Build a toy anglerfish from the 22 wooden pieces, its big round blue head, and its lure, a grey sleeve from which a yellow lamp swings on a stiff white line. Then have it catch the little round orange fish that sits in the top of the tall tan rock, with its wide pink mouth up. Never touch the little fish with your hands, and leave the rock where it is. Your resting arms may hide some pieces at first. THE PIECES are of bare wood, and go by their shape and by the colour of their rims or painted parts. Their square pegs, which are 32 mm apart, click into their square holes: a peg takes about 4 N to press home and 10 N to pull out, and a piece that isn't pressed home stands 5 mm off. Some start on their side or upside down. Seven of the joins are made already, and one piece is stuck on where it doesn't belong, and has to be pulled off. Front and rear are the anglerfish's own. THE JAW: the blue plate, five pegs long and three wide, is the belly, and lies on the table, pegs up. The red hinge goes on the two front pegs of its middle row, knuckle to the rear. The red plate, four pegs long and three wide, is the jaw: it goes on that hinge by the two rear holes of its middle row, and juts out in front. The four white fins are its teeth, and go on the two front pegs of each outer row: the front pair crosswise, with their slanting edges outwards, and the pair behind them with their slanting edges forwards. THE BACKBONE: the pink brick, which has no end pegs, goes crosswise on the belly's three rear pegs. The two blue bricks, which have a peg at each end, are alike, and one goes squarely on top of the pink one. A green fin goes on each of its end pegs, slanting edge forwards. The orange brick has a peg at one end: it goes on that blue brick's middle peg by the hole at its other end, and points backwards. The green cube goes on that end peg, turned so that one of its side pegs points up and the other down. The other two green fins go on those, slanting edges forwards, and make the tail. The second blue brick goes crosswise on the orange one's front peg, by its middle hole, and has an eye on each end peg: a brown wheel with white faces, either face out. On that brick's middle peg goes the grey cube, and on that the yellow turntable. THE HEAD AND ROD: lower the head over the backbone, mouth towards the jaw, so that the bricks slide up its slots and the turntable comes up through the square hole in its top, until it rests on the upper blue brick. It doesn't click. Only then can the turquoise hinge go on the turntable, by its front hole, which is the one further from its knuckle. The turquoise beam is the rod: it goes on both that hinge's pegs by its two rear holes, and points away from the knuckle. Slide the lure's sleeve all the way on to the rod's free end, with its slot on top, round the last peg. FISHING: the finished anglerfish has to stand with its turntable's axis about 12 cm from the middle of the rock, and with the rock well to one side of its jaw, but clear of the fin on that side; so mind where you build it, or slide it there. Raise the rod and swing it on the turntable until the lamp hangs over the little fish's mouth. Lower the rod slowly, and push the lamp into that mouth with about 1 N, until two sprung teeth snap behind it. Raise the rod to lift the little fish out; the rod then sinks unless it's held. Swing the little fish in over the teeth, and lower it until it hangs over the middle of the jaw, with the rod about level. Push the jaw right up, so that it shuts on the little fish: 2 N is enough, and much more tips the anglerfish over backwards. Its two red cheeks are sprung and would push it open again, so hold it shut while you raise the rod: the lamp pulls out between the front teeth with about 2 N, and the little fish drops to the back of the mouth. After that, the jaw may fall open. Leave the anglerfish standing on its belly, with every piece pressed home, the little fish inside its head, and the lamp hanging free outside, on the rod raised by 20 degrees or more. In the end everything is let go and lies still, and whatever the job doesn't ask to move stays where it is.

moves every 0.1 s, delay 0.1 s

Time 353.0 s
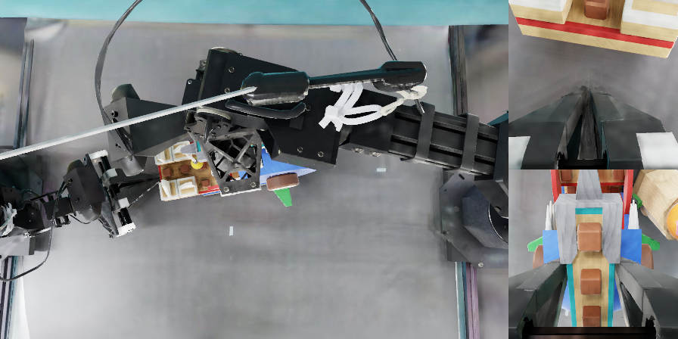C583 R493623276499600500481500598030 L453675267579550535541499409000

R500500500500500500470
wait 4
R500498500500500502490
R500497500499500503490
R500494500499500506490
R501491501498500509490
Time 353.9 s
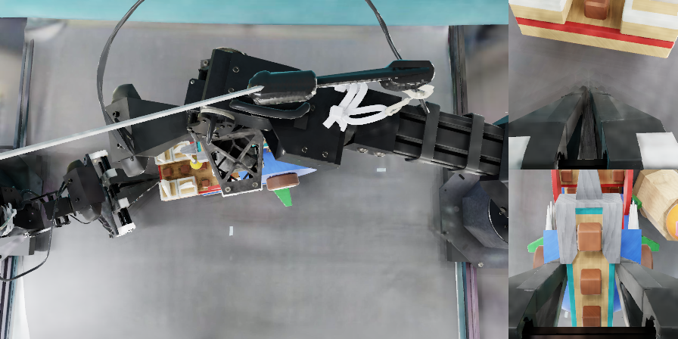C583 R493622276497600500481499598030 L453675267579550535541499409000

R502487501497502514490
R503484502496503517490
R503486508497511515490
R502488512498518512490
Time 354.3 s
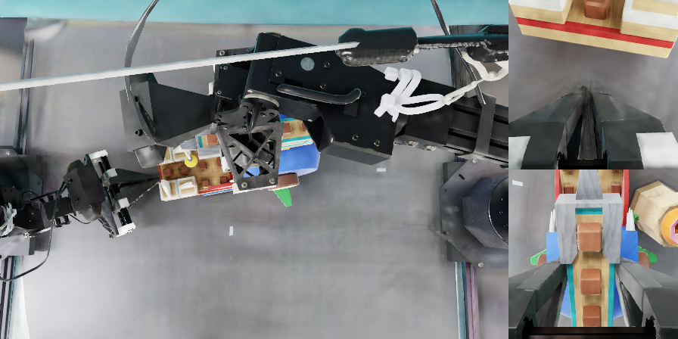C583 R494618276482598498483499599030 L453675267579550535541499409000

R503490515499523509490
R504491518499524507490
R505494519500524505490
R507496519501524504490
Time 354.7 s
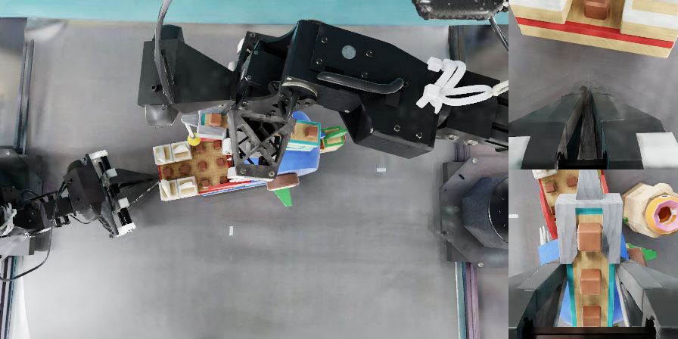C583 R495616280472596502509500600030 L453675267579550535541499409000

R505497515501516502490
R505497515501516501490
R506498516501517501490
R507498515501516501490
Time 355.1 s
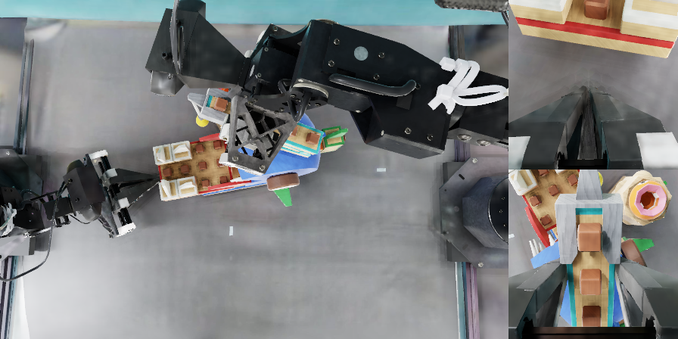C583 R496615283471595508530501595030 L453675267579550535541499409000

R507498515501518501490
R507498515501521501490
R506498513501516501490
R506498510502516500490
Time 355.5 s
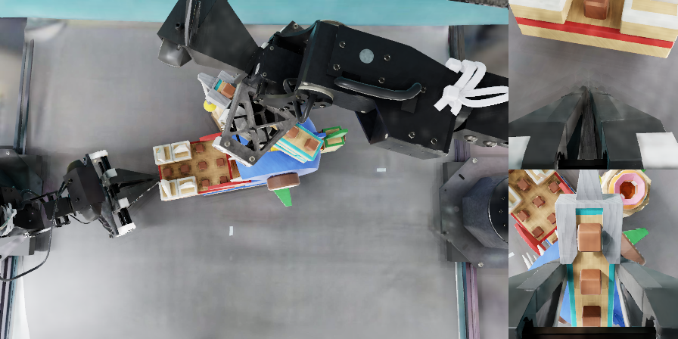C583 R498615286472595514548501588030 L453675267579550535541499409000

R506499510502520500490
R505499509502523500490
R503499507501524500490
R501500504501515500490
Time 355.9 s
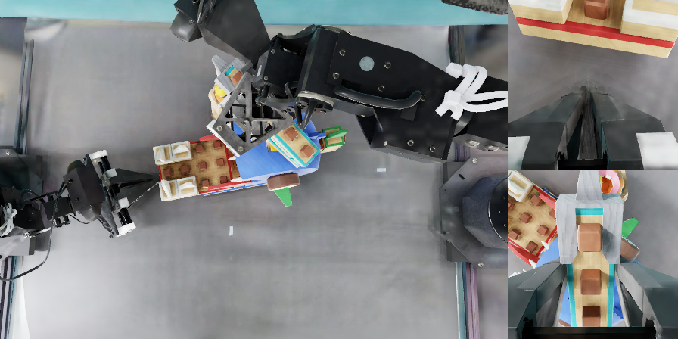C583 R500615288476595520567501574030 L453675267579550535541499409000

R498500502501506500490
R497501500
R496501500
R496501500
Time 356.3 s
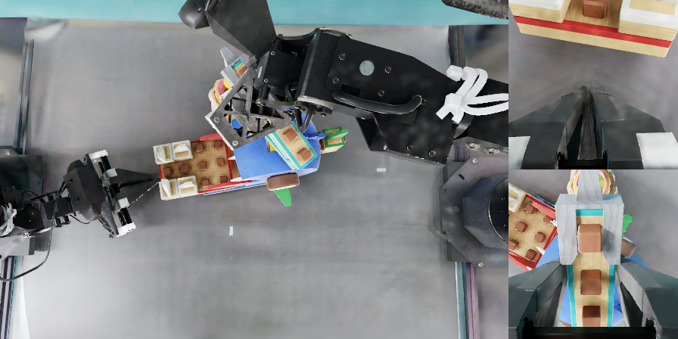C583 R501614289479595524576501565030 L453675267579550535541499409000

R496501500
R497501501
R498502501
R498502500
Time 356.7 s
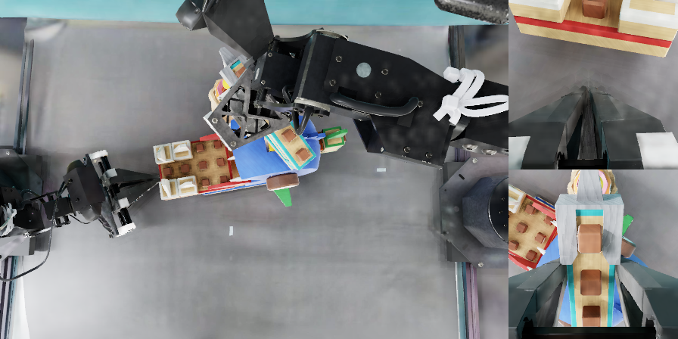C583 R500614289479595524576500565030 L453675267579550535541499409000

R499502501
R499502500
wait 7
R499500500
hold
R499501500499500499490
R499501500497500498490
R500502501496500497490
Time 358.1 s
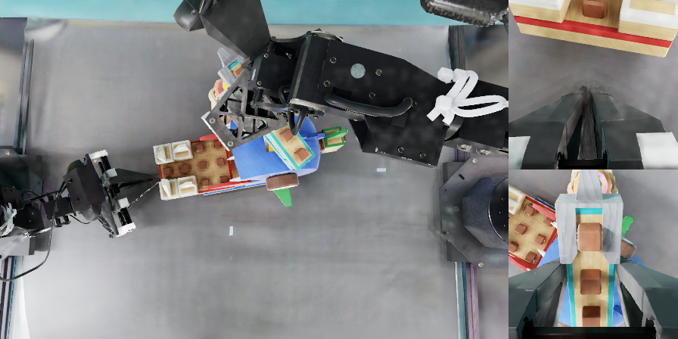C583 R500615289480595524576500565030 L453675267579550535541499409000

R500502501496500497490
R500502501496500497490
R500502501496499497490
R500502501496499497490
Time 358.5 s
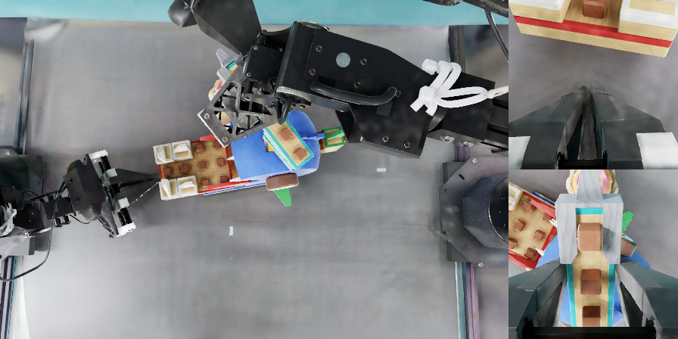C583 R499616289483596521576499564030 L453675267579550535541499409000

R501502501496499497490
R500502501496499497490
R500503501496500497490
R501503501495500497490
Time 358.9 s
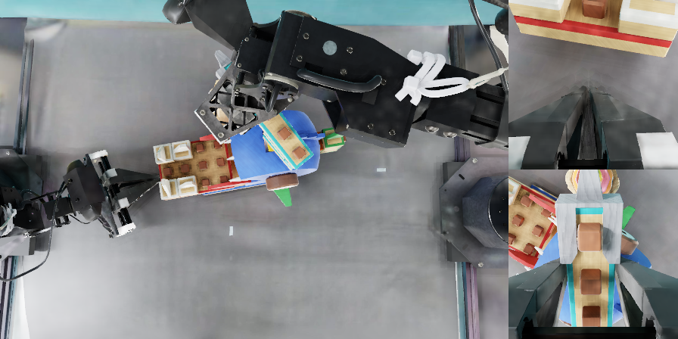C583 R499617290487598517576499565030 L453675267579550535541499409000

R501503501495499496490
R500504501495499496490
R500503501494499496490
R501504501494500496490
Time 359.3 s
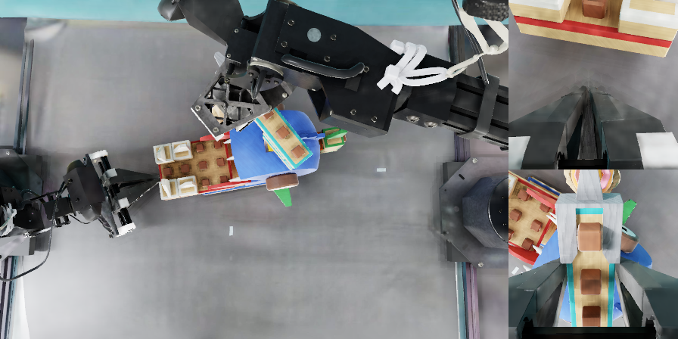C583 R499619290491599512576499565030 L453675267579550535541499409000

R501504501494500496490
R501503501495500496490
R501503500495499496490
R501501500496499498490
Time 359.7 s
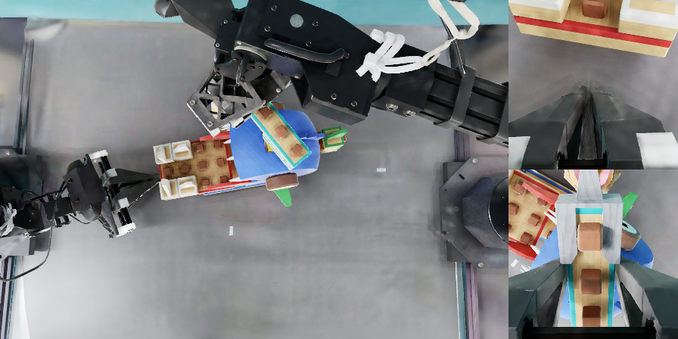C583 R498621290496600506577499564030 L453675267579550535541499409000

hold
hold
R502500500
R502500500
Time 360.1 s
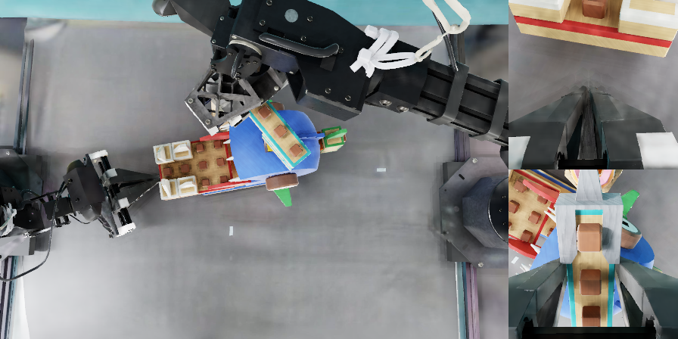C583 R498621290497600505576500564030 L453675267579550535541499409000

hold
hold
hold
hold
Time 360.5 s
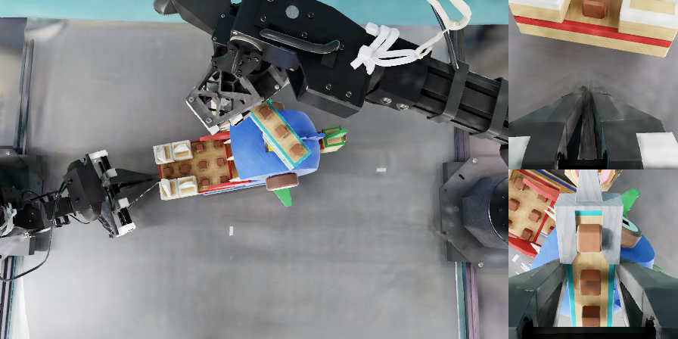C583 R499621290497600503576500565030 L453675267579550535541499409000

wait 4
R500499500
R499497499502500501490
R500495499503500503490
R500493499504500504490
R501491498507500505490
R502488498509500507490
R502484497511498509490
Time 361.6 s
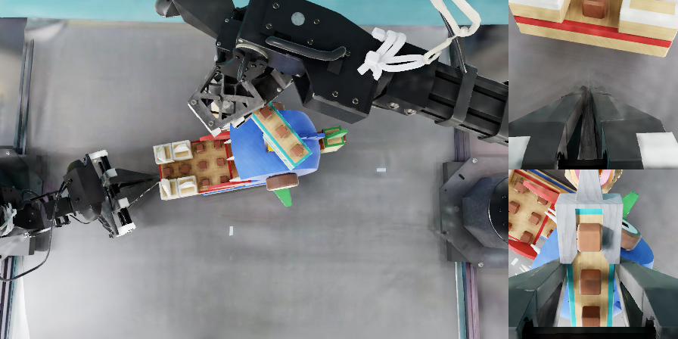C583 R499621290494600507576500565030 L453675267579550535541499409000

R501482495512497511490
R498484493509491509490
R496488492507485507490
R495492489504479504490
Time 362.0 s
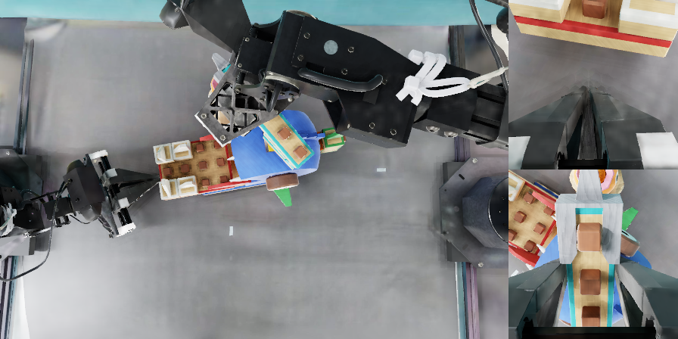C583 R499617289485598516573500568030 L453675267579550535541499409000

R494493489502477503490
R493495488501476501490
R493496487500477500490
R494497486500477499490
